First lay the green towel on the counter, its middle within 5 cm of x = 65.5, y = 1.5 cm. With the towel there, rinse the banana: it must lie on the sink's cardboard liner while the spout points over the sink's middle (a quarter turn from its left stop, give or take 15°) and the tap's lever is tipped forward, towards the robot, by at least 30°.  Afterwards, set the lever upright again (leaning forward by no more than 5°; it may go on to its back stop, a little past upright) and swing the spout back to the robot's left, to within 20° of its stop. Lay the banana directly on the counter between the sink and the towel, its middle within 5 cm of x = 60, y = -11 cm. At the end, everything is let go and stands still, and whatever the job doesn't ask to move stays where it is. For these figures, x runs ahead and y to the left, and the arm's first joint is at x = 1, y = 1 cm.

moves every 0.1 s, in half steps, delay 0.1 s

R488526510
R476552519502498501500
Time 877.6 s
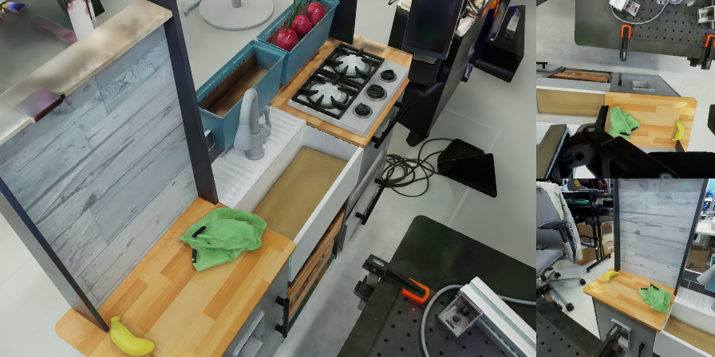C551 R538568342504600495456497410085e619498259

R470562523
R466578527501496503500
R463584528501494503500
R459588531500494504500
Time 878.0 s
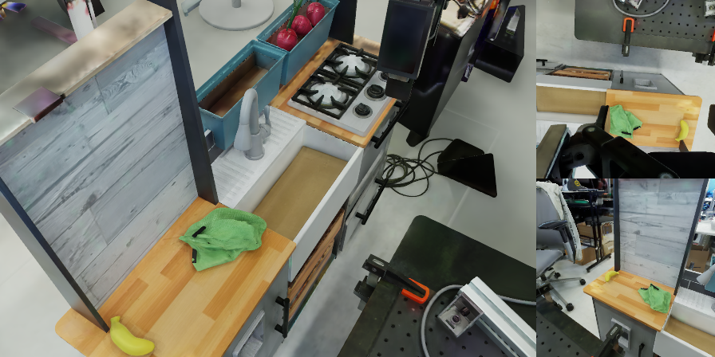C551 R534576345504600496456498410085e615497262

R467572524500494504500
R466572523500494504500
R463572524499494506500
R458580525501494507500
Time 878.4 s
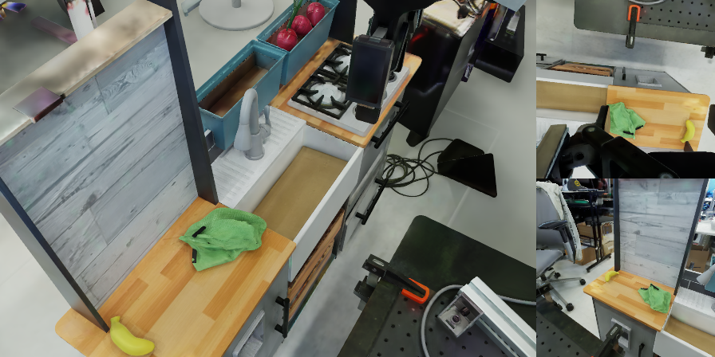C551 R529587349503600497458498409085e609496267

R467568521499494506500
R466572523500494504500
R463574524499494506500
R457582527501494507500
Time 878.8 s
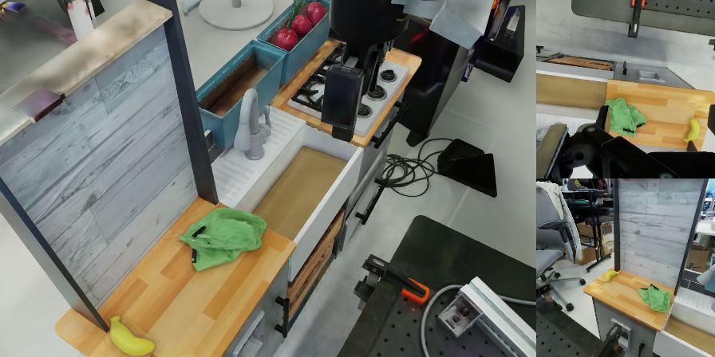C551 R524597353502600497460499408085e603495272

R464570522500494504500
R466574523500494504500
R462574525500494504500
R457580530501494507500
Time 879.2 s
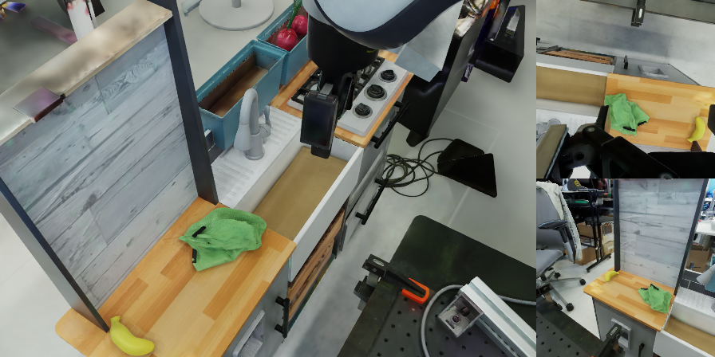C551 R520608356501600498462499408085e595495278

R464566526500496504500
R463570528500496504500
R459570531500494504500
R454576537502494505500
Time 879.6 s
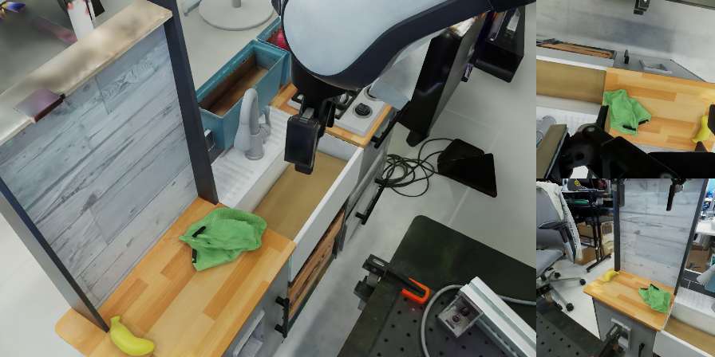C551 R515619359500600498463498407085e587497284

R460564533500494504500
R459568535501494503500
R456572536501494503500
R452578540503494504500
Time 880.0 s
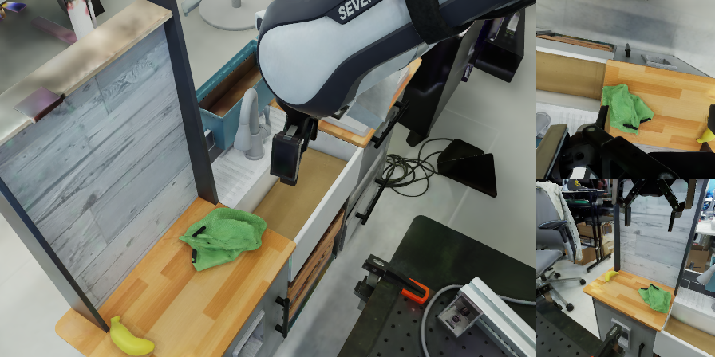C551 R510629363498600499465498406085e579500290

R458566532503496504500
R457570534503494504500
R454574532502494505500
R450580535502494505500
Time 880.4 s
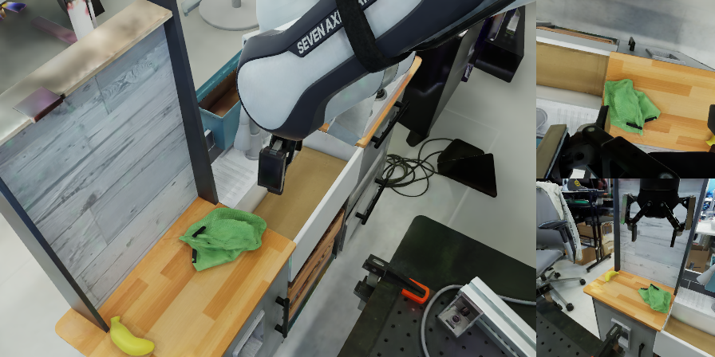C551 R506640367498600500466499406085e570504296

R457568531500494504500
R457572534501494503500
R458574537502494505500
R455582540502494505500
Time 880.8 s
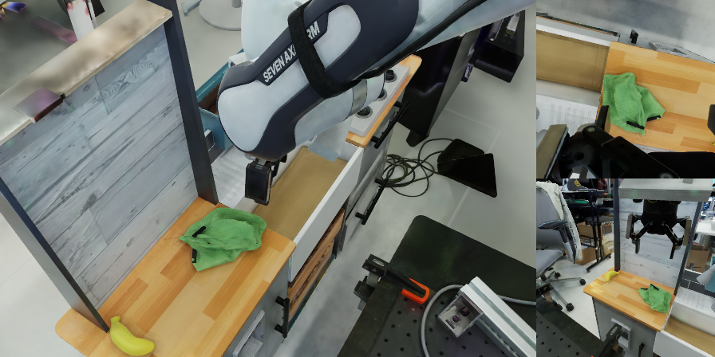C551 R501650370497600500468499405085e562510302

R462570534502494505500
R462574534500494504500
R459578535502496505500
R456584538502496505500
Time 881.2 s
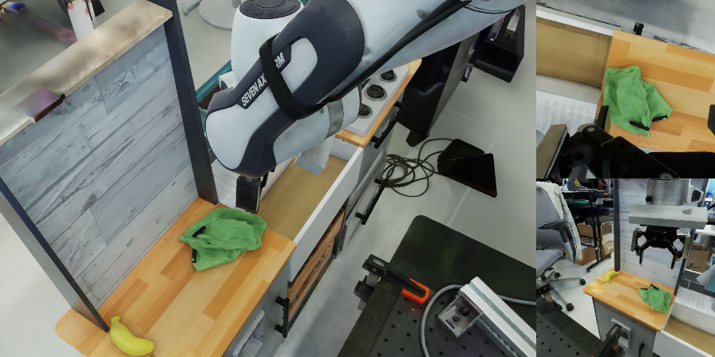C551 R496661374496600501470499404085e555517308

R461572532502496505500
R461576532502496505500
R462574530502496505500
R462572530502496505500
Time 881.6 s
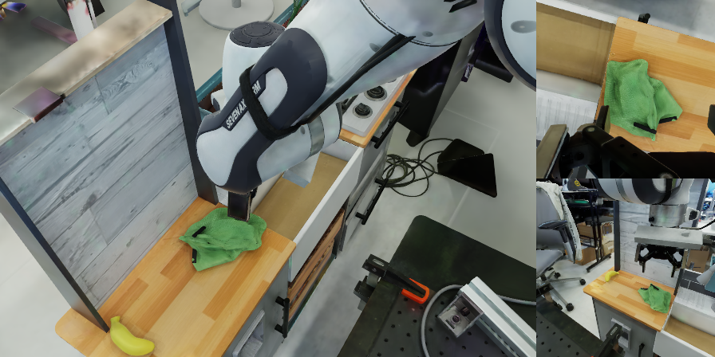C551 R492672377495600501472500404085e550526313

R465566529500496504500
R471552525500496504500
R475544523500496504500
R476534519502496505500
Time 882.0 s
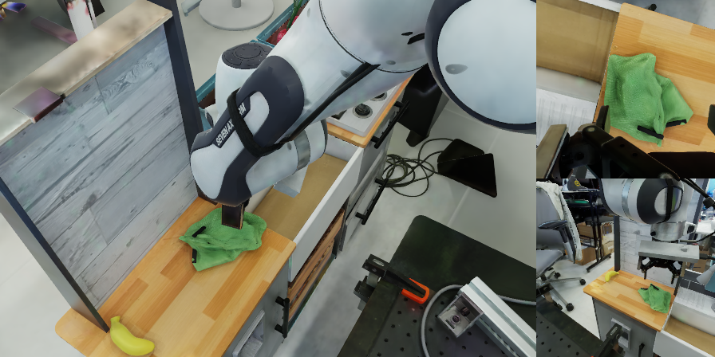C551 R488681380494600502473500404085e546534317

R480530517502496505500
R482526513
R485522512
R486520510
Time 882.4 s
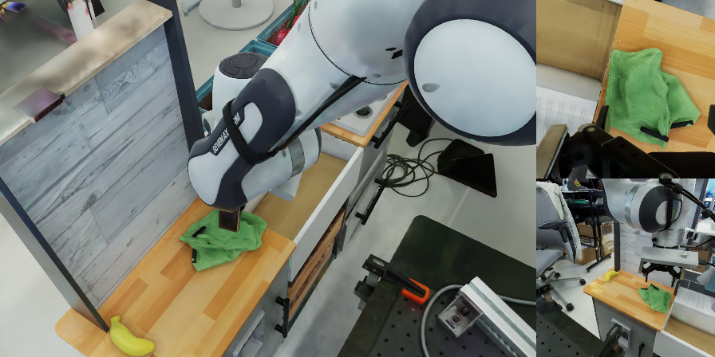C551 R487685381494600502474500403085e544538319

R486520510
R486520510
R488516510
R491510509
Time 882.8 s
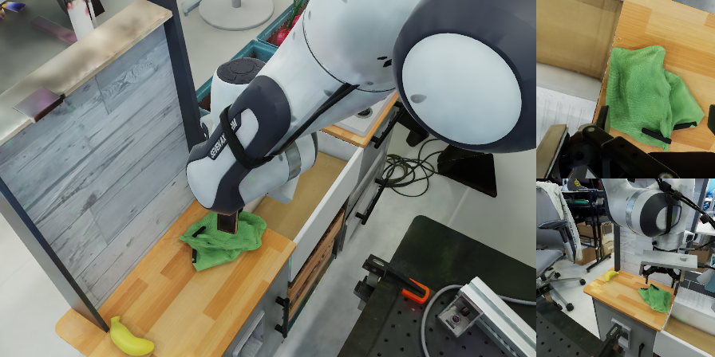C551 R486688382494600502474500403085e543540320

R492504507
R493502505
R493500505
R494500503
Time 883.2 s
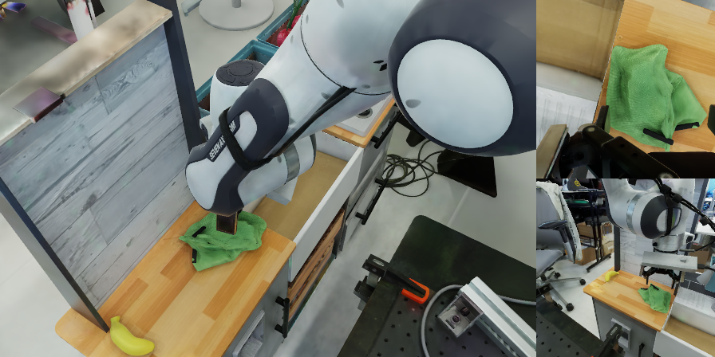C551 R485689382494600502474500403085e543541320

R495502504
R498502504
hold
hold
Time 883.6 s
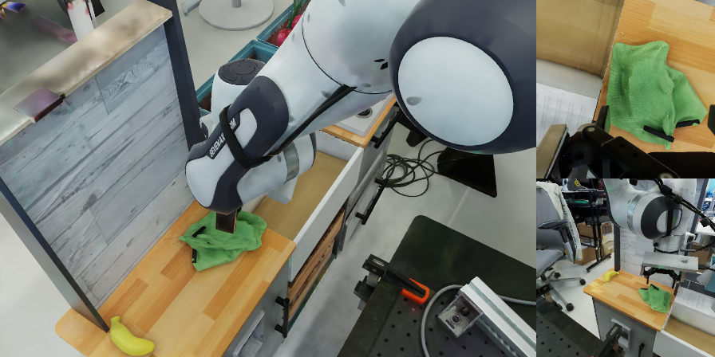C551 R485689383492600502475500403085e543542321

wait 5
R502528510
R503556520
R503554520
R501570519
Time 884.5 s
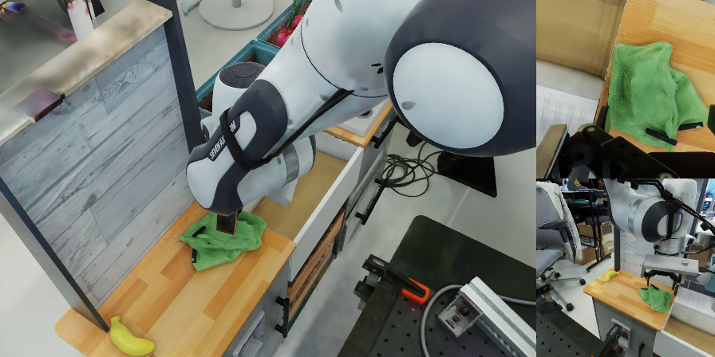C551 R485692384492600502475500403085e543544322

R499574515
R494558511
R493556510
R492550507
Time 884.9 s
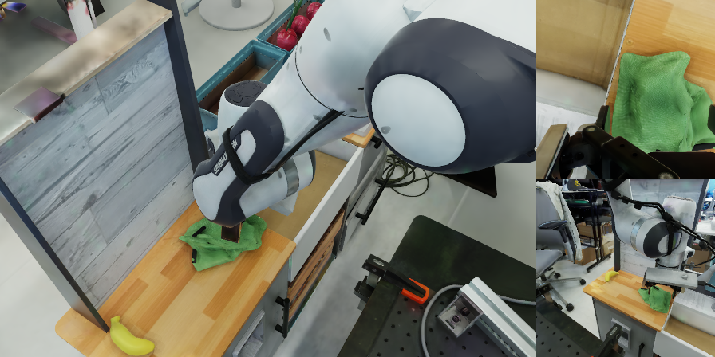C551 R486701385492600502475500403085e542552325

R493548505
R495540506
R495534504
R497528505
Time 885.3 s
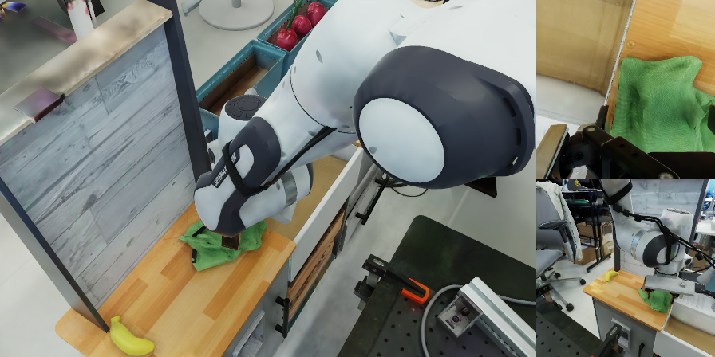C551 R486708385492600502475500403085e541558326

R495524504
R495522504
R496522503
R497524501
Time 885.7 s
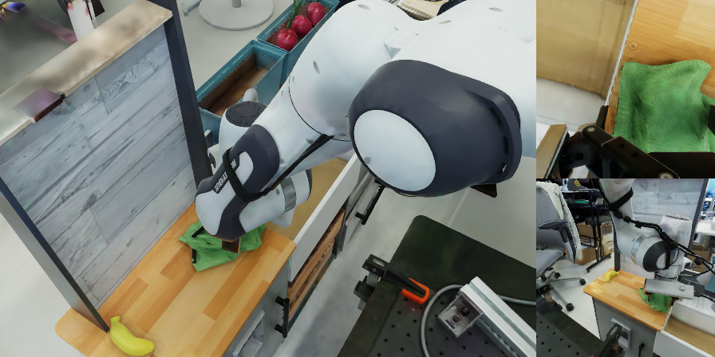C551 R485711386492600502474500403085e540561327

R500524500
R500522500
R501520498
R503516499
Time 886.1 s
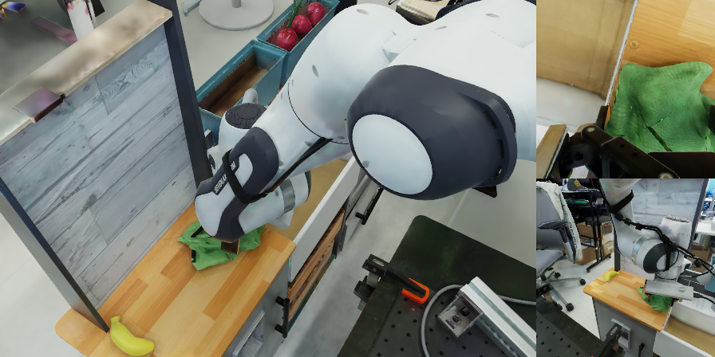C551 R485712386492600502474500403085e540562327

R503516499
R503516499
R503516499
R503516499
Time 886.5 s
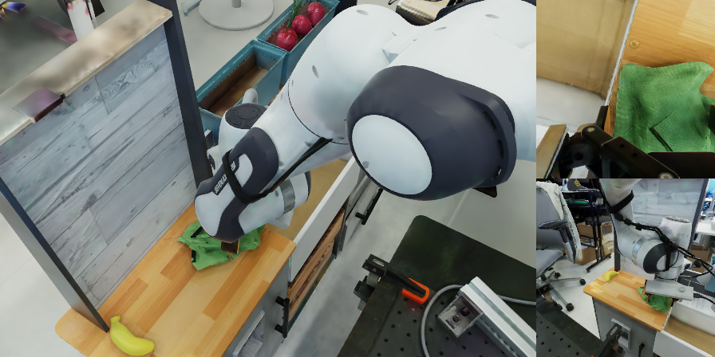C551 R485712386492600502474500403085e540562327

R503516499
R503516499500500500460
R503516499500500500460
R503516499500500500460
R510520498499500497460
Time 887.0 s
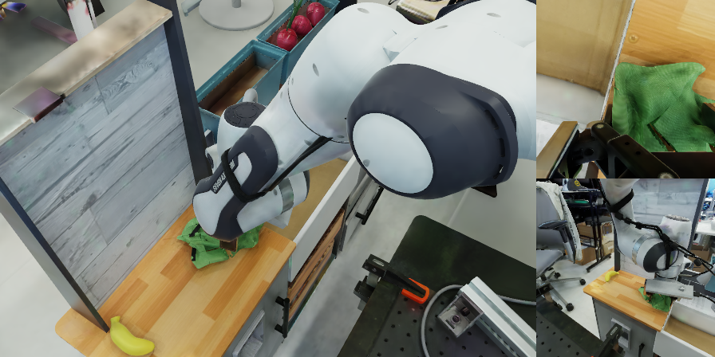C551 R484712386491600502474500403074e540562327

R513522498499500497460
R513522498499500497460
R513522498
R513522498
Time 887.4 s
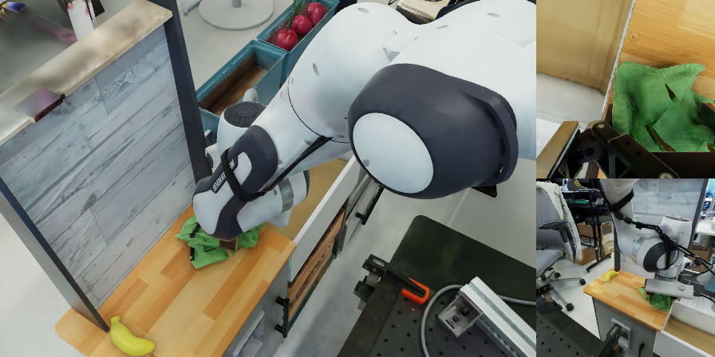C551 R484712386491600502474500403074e540562327

R513522498
R513522498
R509486491
R506452488
R495416461
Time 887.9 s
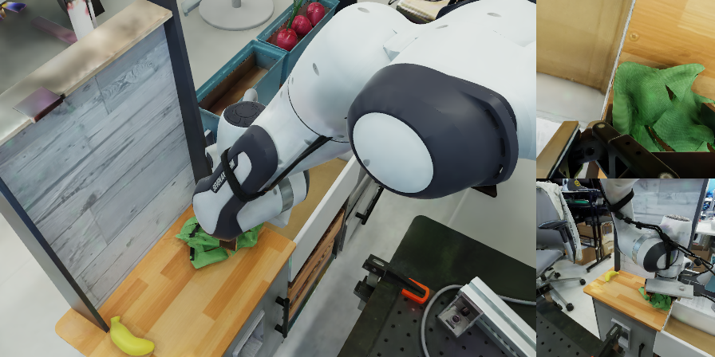C551 R483711387491600502474500403073e540561327

R486386432499500497460
R478402403497500496460
R476424386497502494460
R479450381497502494460
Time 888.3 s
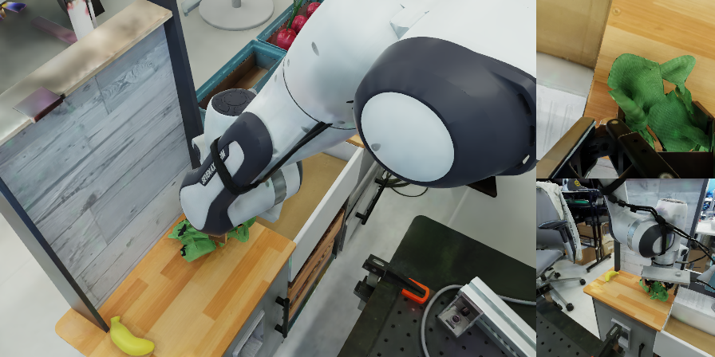C551 R477700382489599503476500403054e540553323

R494472407497504494460
R500500426498506495460
R506518445500506496460
R506530454502506496460
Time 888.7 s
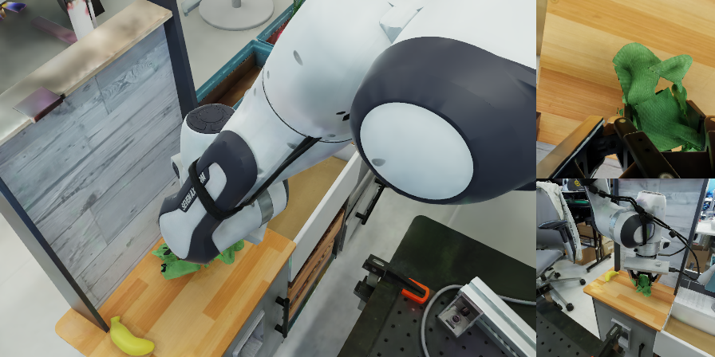C551 R472698368490599501477499403046e536549317

R502534458502506496460
R501526469502506496490
R501524480
R503522490
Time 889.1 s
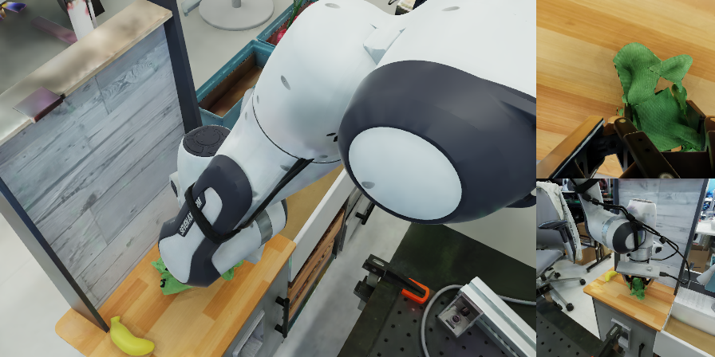C551 R472703363491600501477499403046e534551315

R504522497
R503524499
R501526498
R501528498
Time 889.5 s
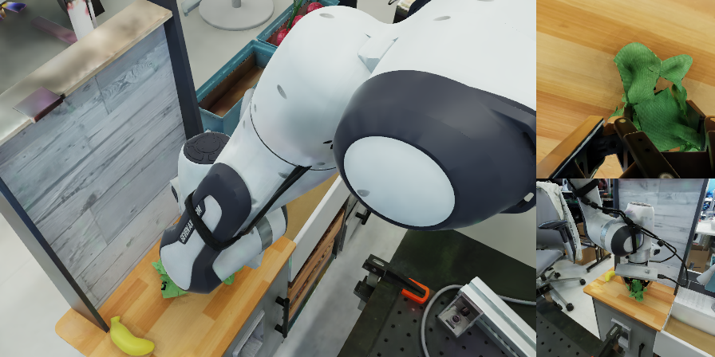C551 R472705362491600501477499403046e534552315

R502530496
R502530496
R502526496
R502524496
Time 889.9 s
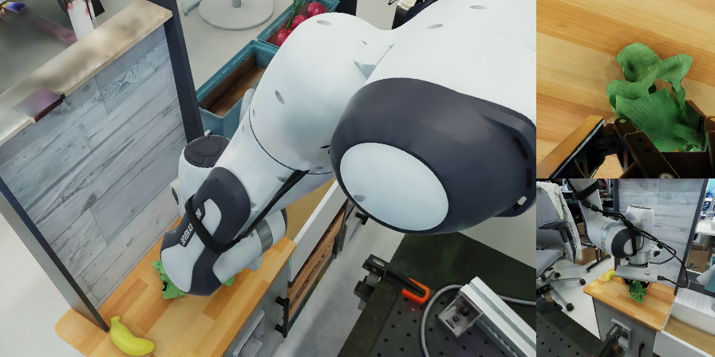C551 R472706362491600502477499403046e533554315

R503524495
R503524495
R505524496
R505524496
R505524496
R505524496
R505524494
R505522494
R505522494
R505522494
R505522494
R505522494
R505522494
R505522494501504498539
R505522494501504498539
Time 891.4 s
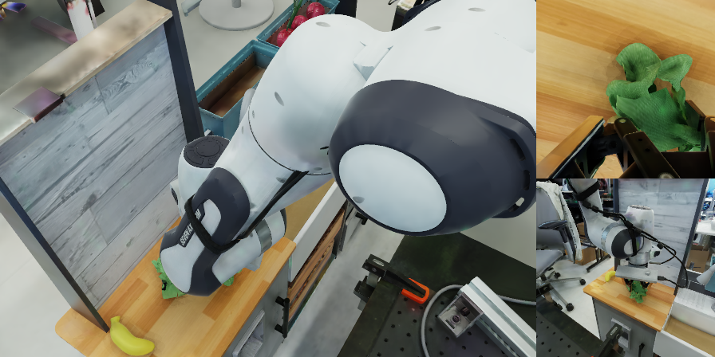C551 R471707363491600502477499403046e533554316

R505522494501504498539
R505520494499504497532
R503512495499504497524
R499506497501502498516
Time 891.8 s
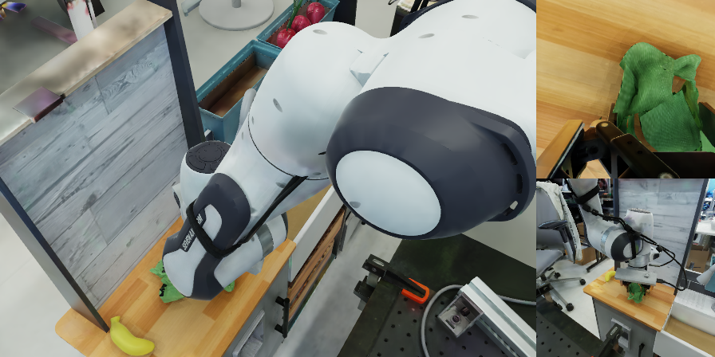C551 R472709362491600502475499403074e533556316

R497498501501500498507
R495490504
R499488506
R502490505
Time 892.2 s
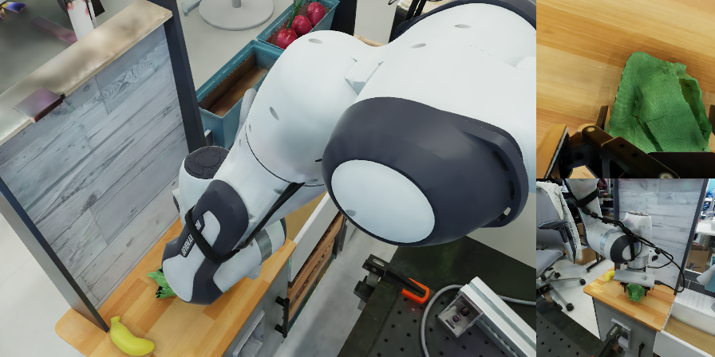C551 R472711361491600502475499403085e532557316

R505492503
R506492501
R505494498
R506494497
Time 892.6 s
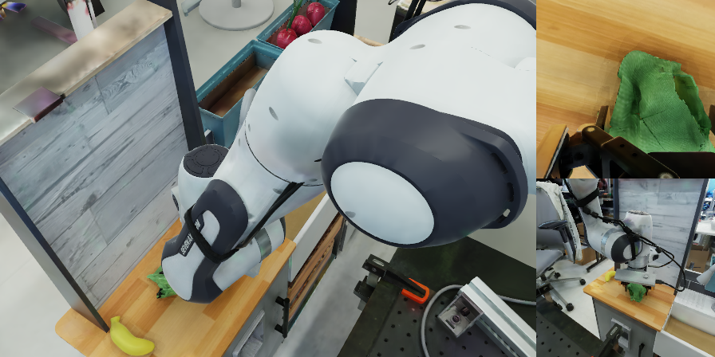C551 R471710362491600502475500403085e532557315

R505460496
R504426493
R480402469499508502500
R460392443499514502500
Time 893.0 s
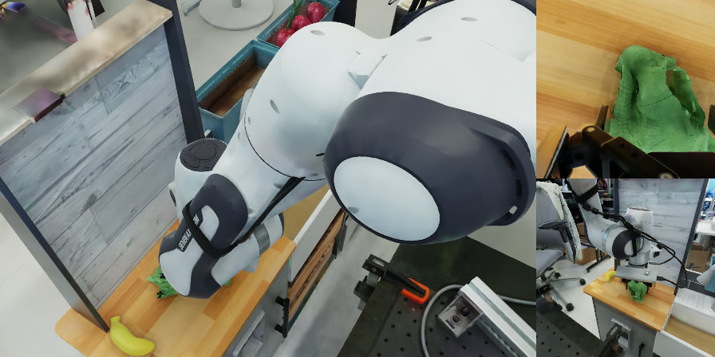C551 R470706363491600503475500403085e532554314

R449416421501518503500
R445448411501520503500
R447474411501522503500
R469494439499518502500
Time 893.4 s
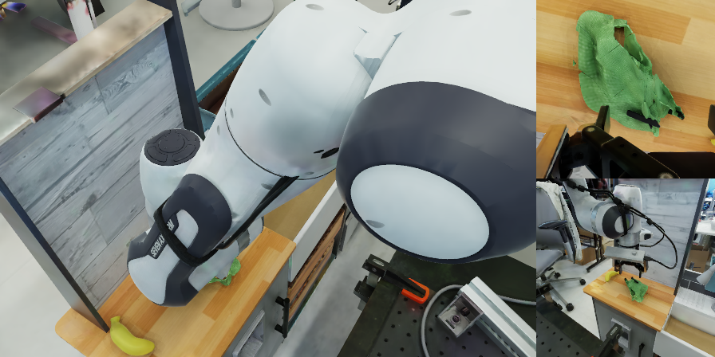C551 R460693354490599505467501406085e531545306

R466498448501518503500
R460498452500518504500
R447496445502520505500
R452496454499516506500
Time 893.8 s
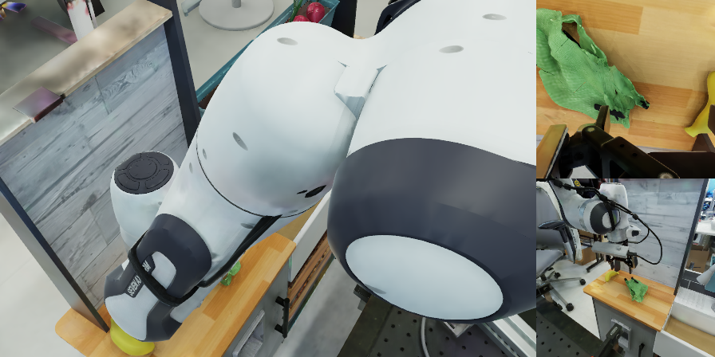C551 R454692344490599506459501409085e528545299

R444496451501516507500
R446500456501518507500
R446502461502518505500
R450506462500516504500
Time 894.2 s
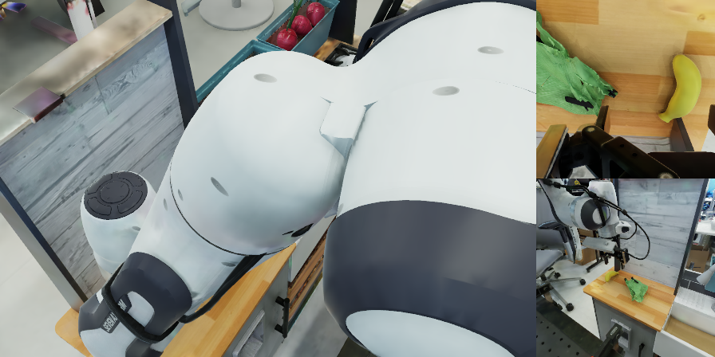C551 R447690336488599508452501412085e526545292

R458510472500512504500
R465514477499510502500
R472516485499508502500
R474516489499508502500
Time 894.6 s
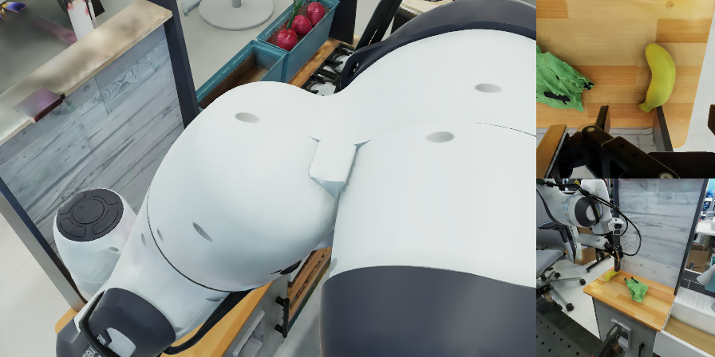C551 R441688331487599509448501415085e524545287

R475516487499506502500
R477518488499506502500
R478518486499506502500
R480518487499506502500
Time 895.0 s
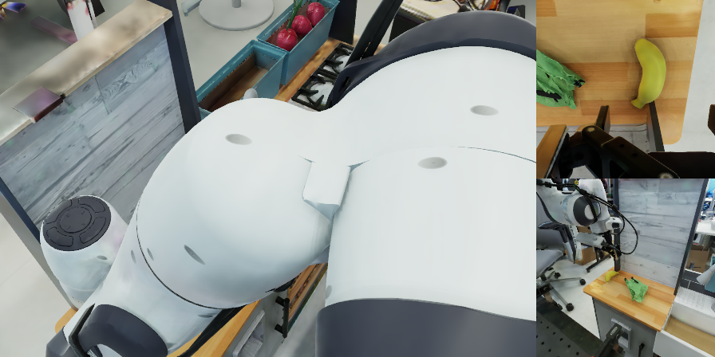C551 R438688329486599510445501416085e523546285

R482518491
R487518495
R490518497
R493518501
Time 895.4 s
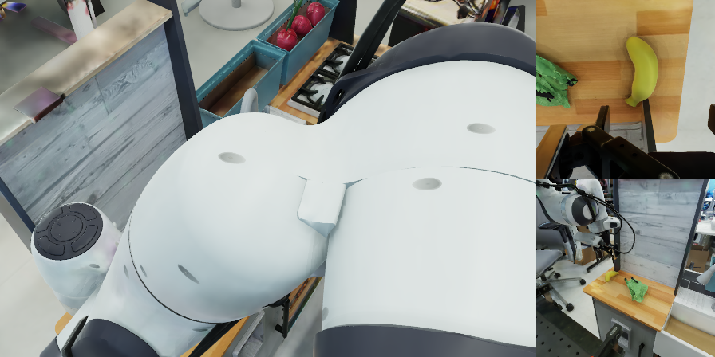C551 R437688327486598511444501417085e523547284

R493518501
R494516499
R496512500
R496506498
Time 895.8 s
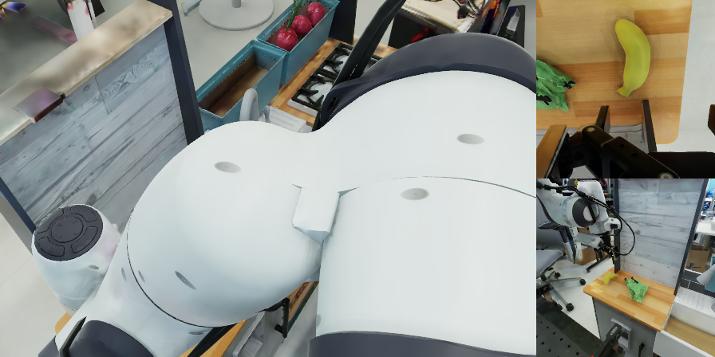C551 R436690327486598510442500418085e522548284

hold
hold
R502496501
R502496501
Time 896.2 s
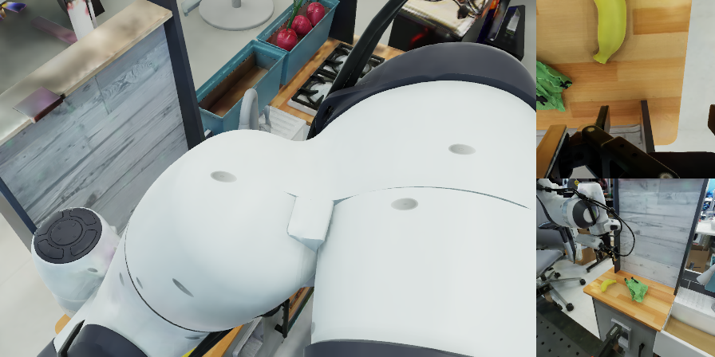C551 R436690327486598510443500418085e522550283

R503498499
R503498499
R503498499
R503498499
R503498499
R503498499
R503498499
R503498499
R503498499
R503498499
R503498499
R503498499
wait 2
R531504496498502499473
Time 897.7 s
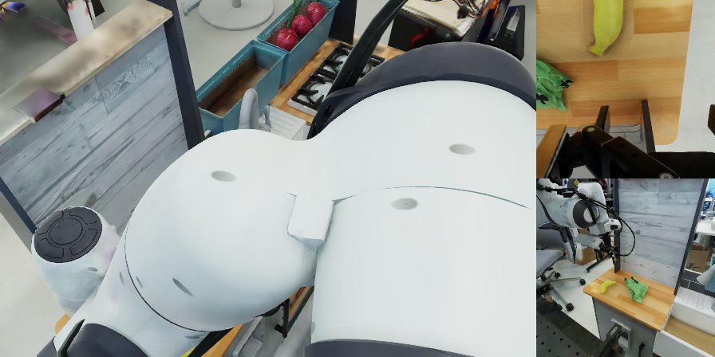C551 R436690327486598510443501418085e522549284

R561512496498504499473
R561510496500502500476
R571512494501502503485
R577512491500502504494
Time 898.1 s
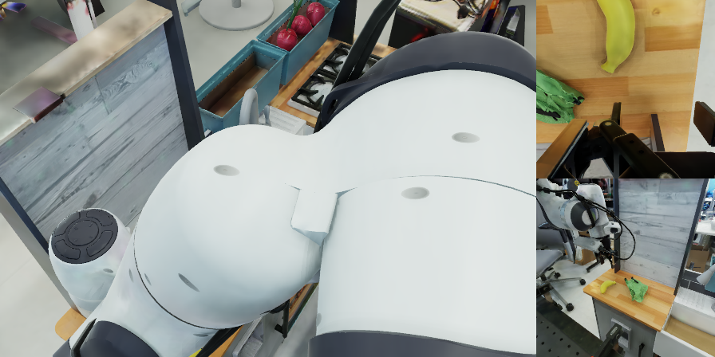C551 R442692328488599510442501418061e522548284

R587514489500504504500
R582528491
R570538491
R544530494
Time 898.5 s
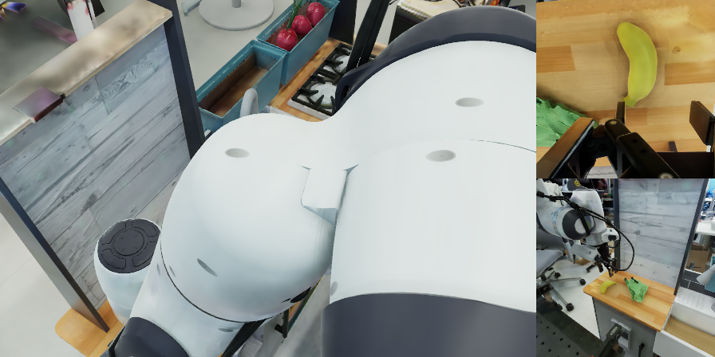C551 R454697327489599510441501419058e524545286

R521536495
R503540499502500505500
R493546501502500505500
R489546503502500505500
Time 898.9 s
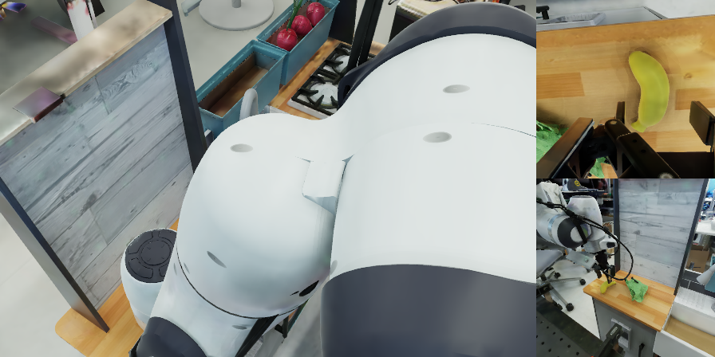C551 R460701326489599509441501419058e524546288

R484546505503500506500
R480542508503500508500
R477540509503500508500
R477538509503500508500
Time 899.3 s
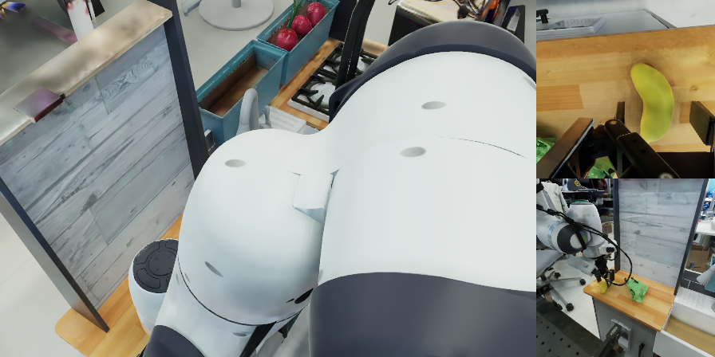C551 R461705325489599509441501419058e523549288

R477536509503500506500
R476536508502500505500
R476532508502500505500
R476526508501502507500
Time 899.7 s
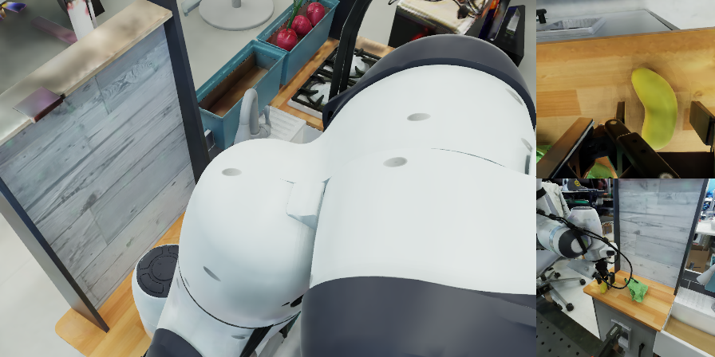C551 R461708325489599509441501419058e522551289

R478522507501502507500
R478518507502502505500
R480516508503500506500
R479516505503500506500
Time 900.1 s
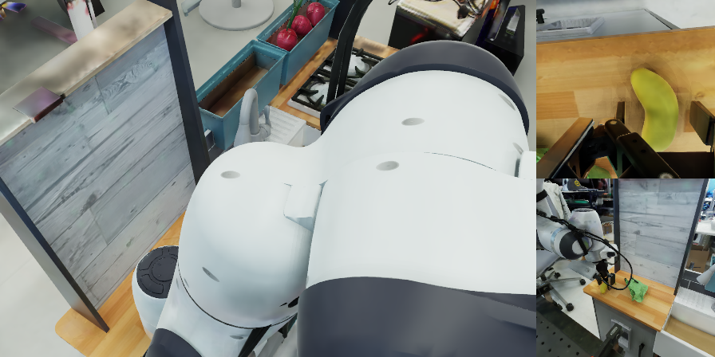C551 R461709325489599509441501420058e522553290

R484516505502500505500
R489514503
R494508503
R496500503
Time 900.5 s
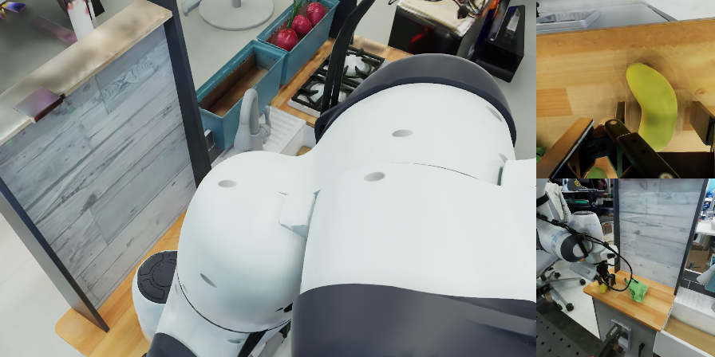C551 R459711326487599510440500420058e521555290

hold
R501494498
R502496496
R504496497
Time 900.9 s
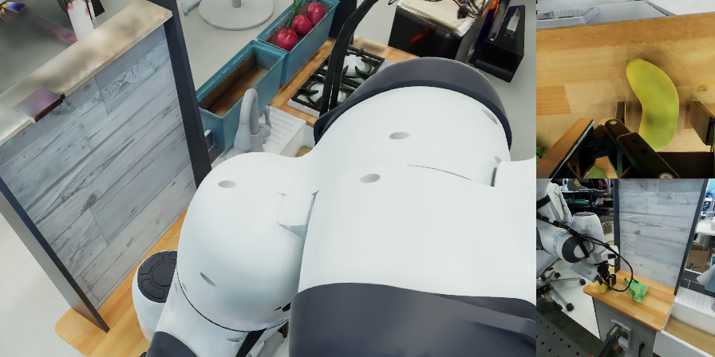C551 R458711326486598510440500420058e521556290

R504496497
R504496500
R504496500
R504496500
R504496497
R504496497
R504496497
R504496497
R504496497
R504496497
R505498498
R504498497
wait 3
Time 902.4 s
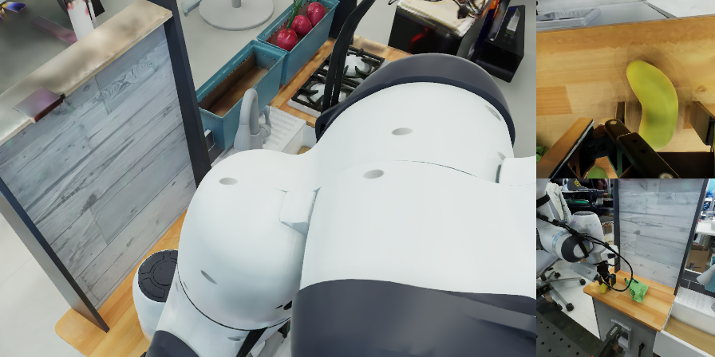C551 R458711326486599510441500420058e521555290

hold
R500502500500500500460
R500502500500500500460
R500502500500500500460
